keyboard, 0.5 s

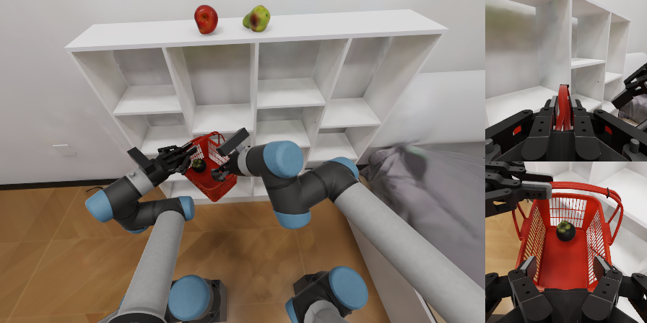R -77 500 390, -55 68 49, 65 -3 76, 70. L -185 468 431, 67 4 74, 74 0 -67, 15. Camera 1252, -2 78 63, 100 3 0

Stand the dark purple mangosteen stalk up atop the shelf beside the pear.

R> a26 f36 w31 i4 q6 l7 L> x14
